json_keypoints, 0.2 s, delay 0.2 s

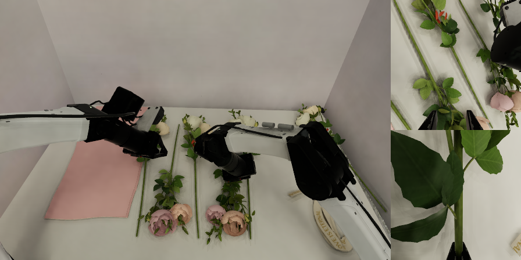R 378 -159 28, 33 -53 -78, -11 -84 53, 5. L 350 117 154, 33 -55 -77, -44 -81 38, 31. Camera -156 16 691, 75 0 -66, 1 -100 1
{"right": {"points": [339.1, -95.7, 121.4, 379.6, -149.1, 21.0, 376.8, -169.9, 34.0]}, "left": {"points": [310.3, 182.0, 246.1, 338.8, 95.8, 163.6, 361.5, 137.3, 143.9]}}

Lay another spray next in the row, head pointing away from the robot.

{"right": {"points": [339.0, -95.8, 121.2, 380.3, -142.7, 16.9, 375.8, -176.5, 37.9]}, "left": {"points": [310.1, 182.1, 245.9, 338.3, 95.5, 163.6, 361.4, 137.9, 143.5]}}
